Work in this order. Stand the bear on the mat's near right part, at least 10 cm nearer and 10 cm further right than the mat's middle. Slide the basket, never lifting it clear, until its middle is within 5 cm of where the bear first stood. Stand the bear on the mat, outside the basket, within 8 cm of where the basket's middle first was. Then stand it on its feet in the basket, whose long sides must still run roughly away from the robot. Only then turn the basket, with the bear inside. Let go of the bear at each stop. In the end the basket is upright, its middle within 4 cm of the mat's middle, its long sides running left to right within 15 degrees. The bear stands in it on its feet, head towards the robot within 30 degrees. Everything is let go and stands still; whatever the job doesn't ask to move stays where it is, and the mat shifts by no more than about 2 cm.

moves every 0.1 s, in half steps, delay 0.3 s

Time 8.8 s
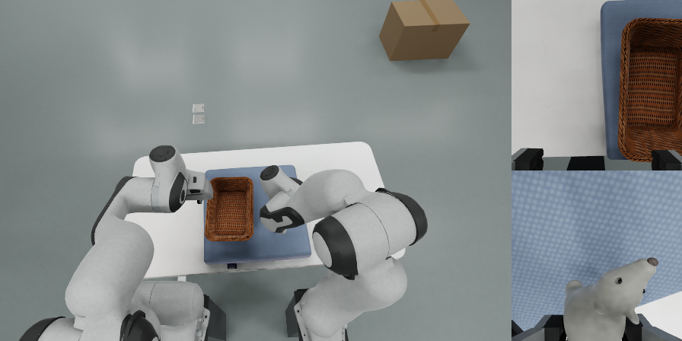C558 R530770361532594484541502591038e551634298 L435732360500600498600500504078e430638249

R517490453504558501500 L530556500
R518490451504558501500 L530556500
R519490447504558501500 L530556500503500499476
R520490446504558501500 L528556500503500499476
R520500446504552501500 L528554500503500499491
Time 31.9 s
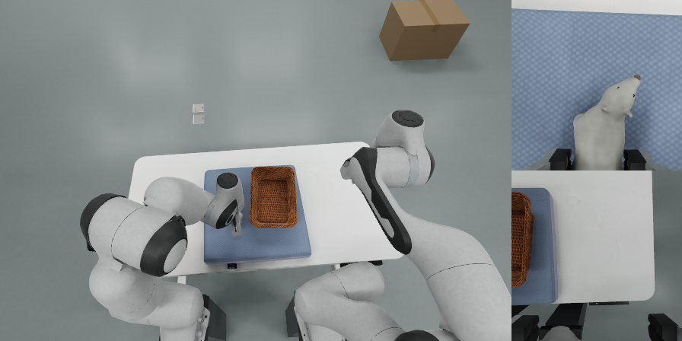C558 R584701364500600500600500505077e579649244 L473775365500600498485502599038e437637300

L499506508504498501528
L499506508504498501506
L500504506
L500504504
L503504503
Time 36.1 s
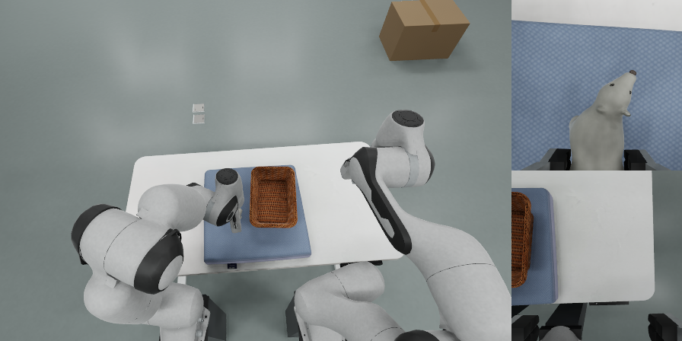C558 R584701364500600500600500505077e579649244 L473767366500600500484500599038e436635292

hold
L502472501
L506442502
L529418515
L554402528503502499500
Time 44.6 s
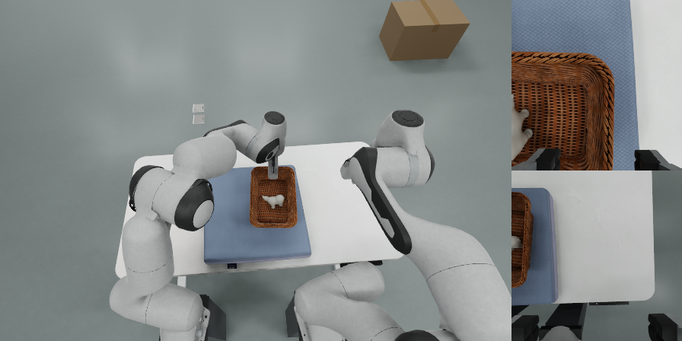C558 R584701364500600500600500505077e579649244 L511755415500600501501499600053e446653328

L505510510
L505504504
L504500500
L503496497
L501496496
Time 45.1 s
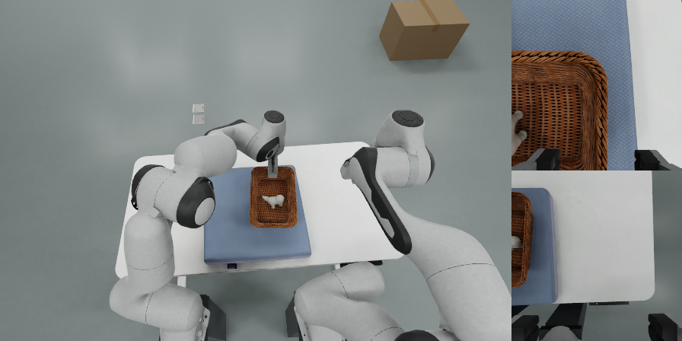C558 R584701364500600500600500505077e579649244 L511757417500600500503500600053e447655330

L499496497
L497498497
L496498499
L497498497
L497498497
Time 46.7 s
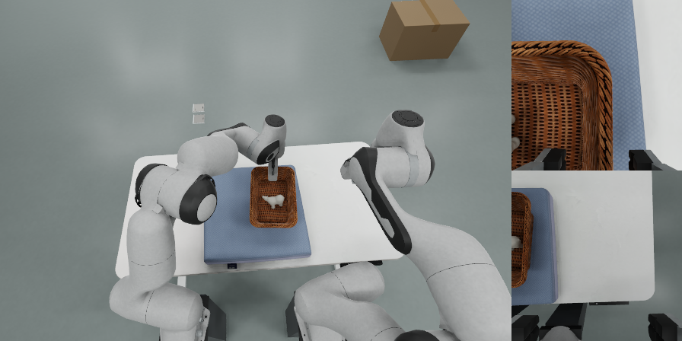C558 R584701364500600500600500505077e579649244 L511765417499600498504502600031e447658333

L509508510505496498490
L508508507504498500491
L508508507504498500490
L506508507504498500492
L506506507503498499495
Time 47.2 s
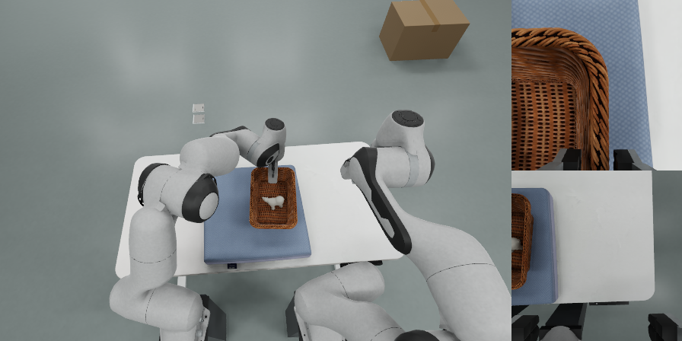C558 R584701364500600500600500505077e579649244 L512767417499600498503502600016e448660334

L504506506503498499495
L489504502503490499495
L472504500501480498505
L448502491501466498500
L425500483498456499500
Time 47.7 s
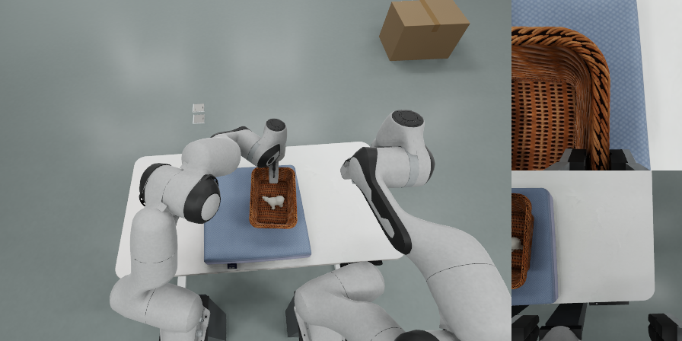C558 R584701364500600500600500505077e579649244 L512767417499600500502500600016e448659334

L408498472498450499500
L397498460496448500500
L395500449494446500500
L396502440494446500500
L399502433494446500500
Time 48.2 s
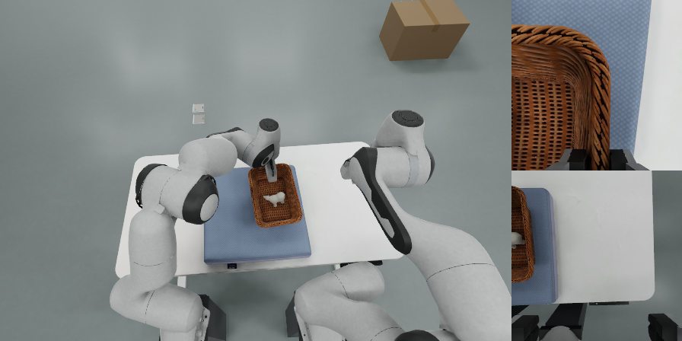C558 R584701364500600500600500505077e579649244 L504767419500600503477497597016e447657332

L403502428494446500500
L408502421492446499500
L411502418492446499500
L414502415492446497500
L415502411494448498500
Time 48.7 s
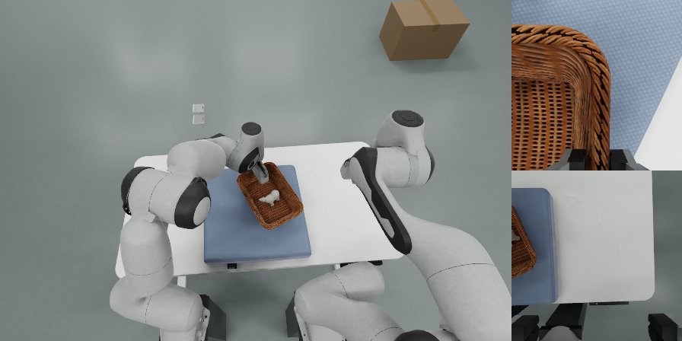C558 R584701364500600500600500505077e579649244 L489767414500600503446497584016e443651326

L419502408494448500500
L422502405492446499500
L428502401492446499500
L430500400492446497500
L433500399494446498500
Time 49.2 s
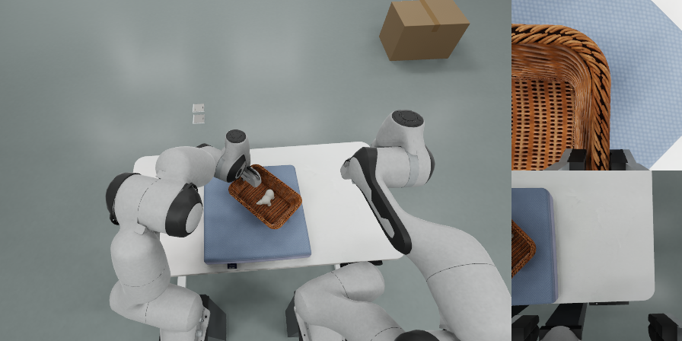C558 R584701364500600500600500505077e579649244 L476767405500600503421498562016e440645318

L438500396494446498500
L443500396494448500500
L450500398494450500500
L462500413494462500500
L468500420494466498500
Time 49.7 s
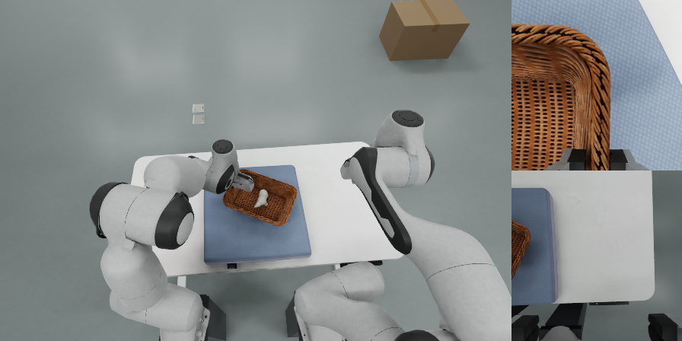C558 R584701364500600500600500505077e579649244 L466767394500600503405499532016e437640310

L473500428494470498500
L476500433494472498500
L478500439494476498500
L481500446494482498500
L485500450494484498500
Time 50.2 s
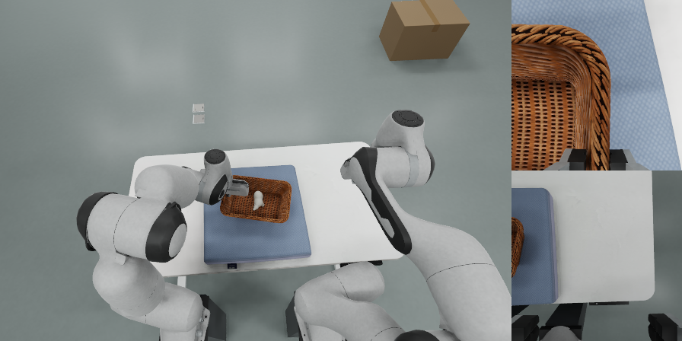C558 R584701364500600500600500505077e579649244 L461767385499600502401499511016e435637303

L486498450494484500500
L486498450494484500500
L486498450494484500500
L487498455496488499500
L489498460496492499500
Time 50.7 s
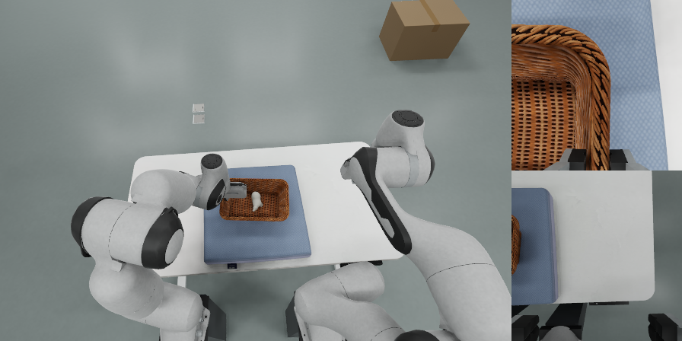C558 R584701364500600500600500505077e579649244 L460767381500600502400500500016e434636300

L492498465496494499500
L492498469494496498500
L493498472
L493498472
L494498475
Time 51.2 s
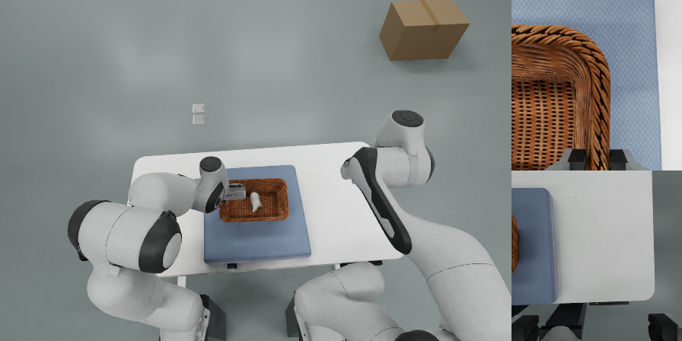C558 R584701364500600500600500505077e579649244 L459767379500600502400500495016e433636298

L495498479
L497500486
L499500491
hold
hold
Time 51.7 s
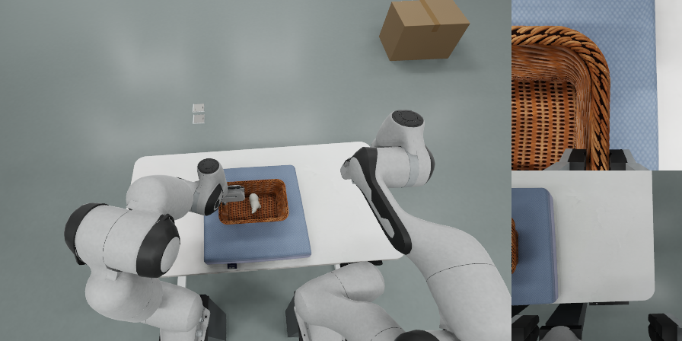C558 R584701364500600500600500505077e579649244 L458767376501600501400501493016e433635296

hold
L502500505
L502500505
L502500505
L502498505
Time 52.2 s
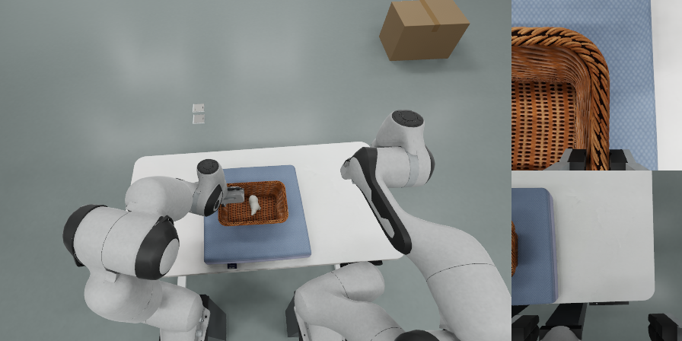C558 R584701364500600500600500505077e579649244 L458767375500600499400500495016e433635295

L502498507
L502500507
L500500506
L500500506
L500500506502500501527
L500500506502500501527
L500500506502500501519
L499502504
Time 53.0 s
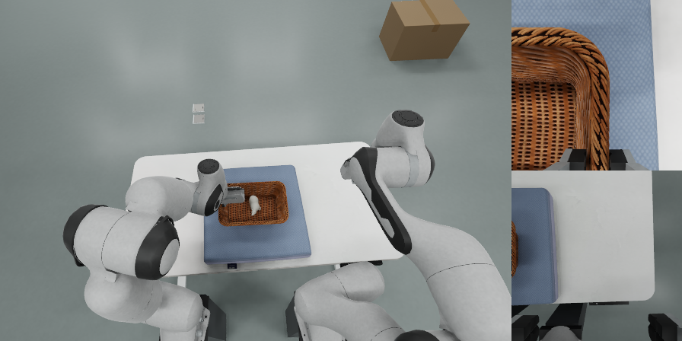C558 R584701364500600500600500505078e579649244 L458767375500600499400500495024e433635295

L497502503
L497504501
L497504501
hold
hold
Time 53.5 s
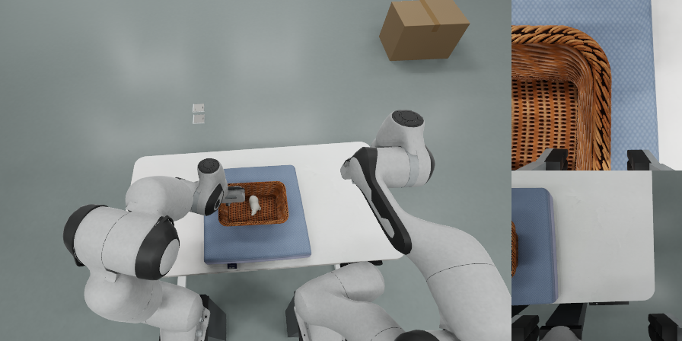C558 R584701364500600500600500505078e579649244 L458767375500600500400500495043e433635295

L499472502500500500535
L499442502500498500535
L500400500500498500522
L500362496
L497356490
L497364486
L499408480
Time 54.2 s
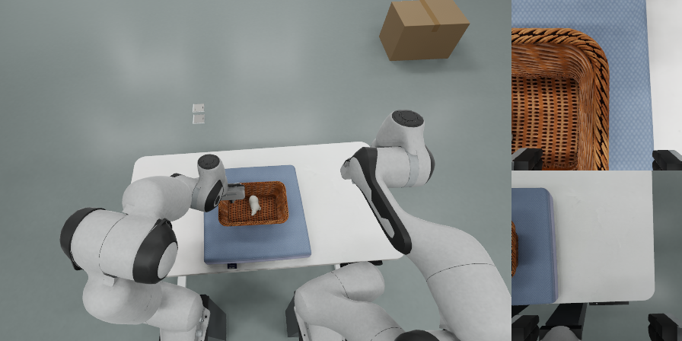C558 R584701364500600500600500505078e579649244 L458759377500600499400500495078e432634290

L499448480
L501480481
L502494482
L502498484
L502496484
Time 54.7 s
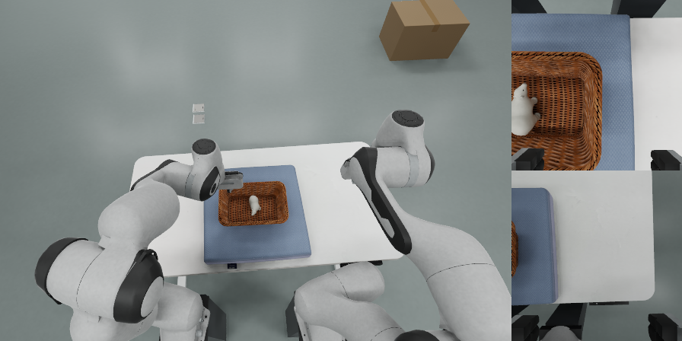C558 R584701364500600500600500505078e579649244 L458742377499600501400499495077e429633277

L503496486
L502496488
L502494490
L500494494
L500496496
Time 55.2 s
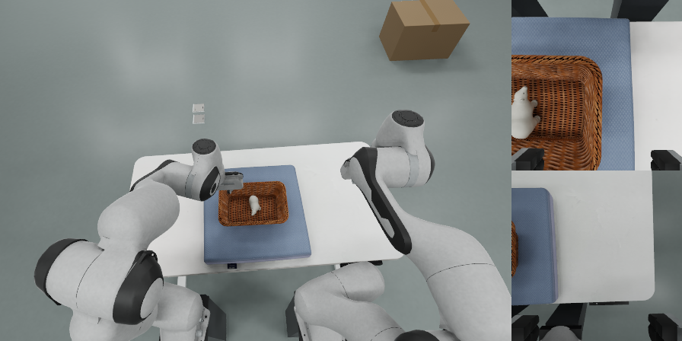C558 R584701364500600500600500505078e579649244 L458743376500600499400499494077e429633277

hold
hold
hold
hold
hold
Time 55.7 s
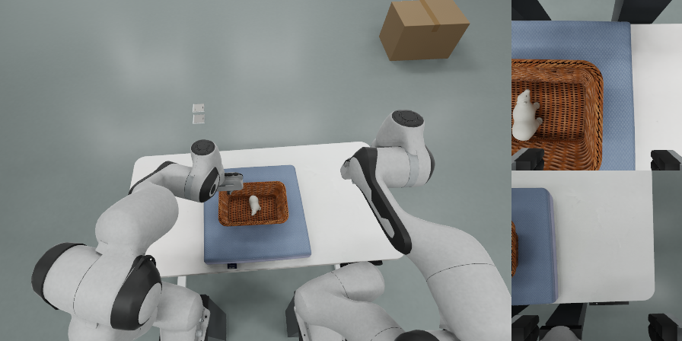C558 R584701364500600500600500505078e579649244 L458742375500600500400500494077e428633275

hold
hold
hold
hold
hold
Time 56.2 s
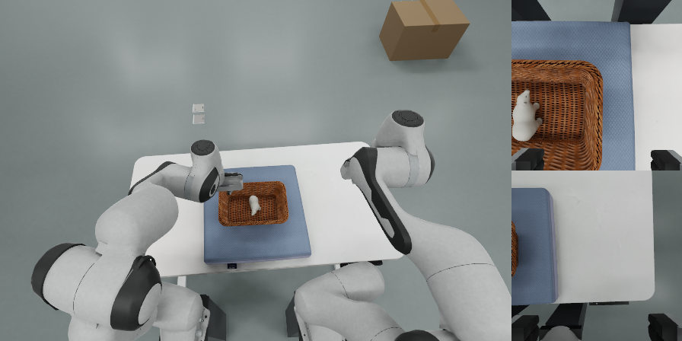C558 R584701364500600500600500505078e579649244 L458742375500600500400500494077e428633275

hold
hold
hold
hold
hold
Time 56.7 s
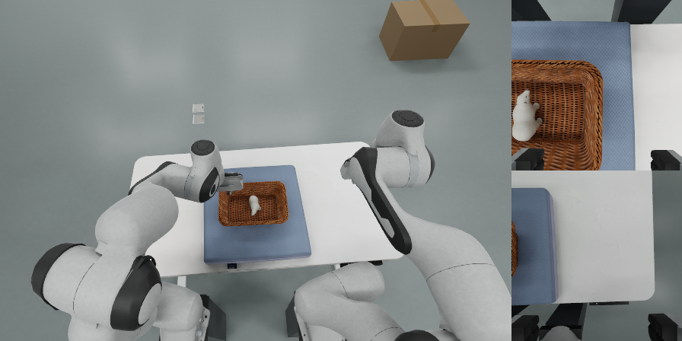C558 R584701364500600500600500505078e579649244 L458742375500600500400500494077e428633275

hold
hold
hold
hold
hold
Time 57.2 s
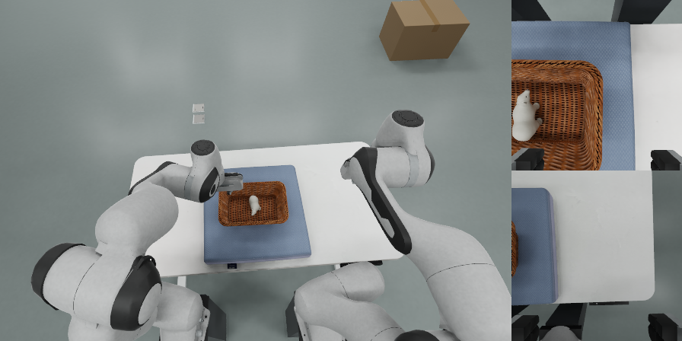C558 R584701364500600500600500505078e579649244 L458742375500600500400500494077e428633275

done
